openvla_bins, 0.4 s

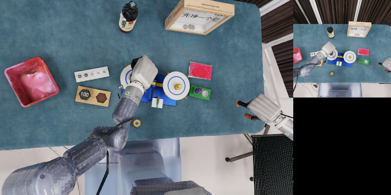R 417 56 874, -41 23 88, -69 -71 -14, 48, tips -15 90 129, -26 136 140, -29 76 89, -43 78 74, -58 79 61. L -34 -84 757, -25 5 97, 66 -72 21, 45, tips 7 89 127, 26 128 145, 23 80 76, 40 82 68, 57 81 60. Camera 894, 25 -5 -97

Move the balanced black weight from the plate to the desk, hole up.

128 128 128 128 128 128 130 128 128 128 128 128 128 128 128 128 128 128 128 128 128 128 127 129 134 132 127 111 131 128 128 128 128 129 128 128 128 128 128 128 128 128 128 128
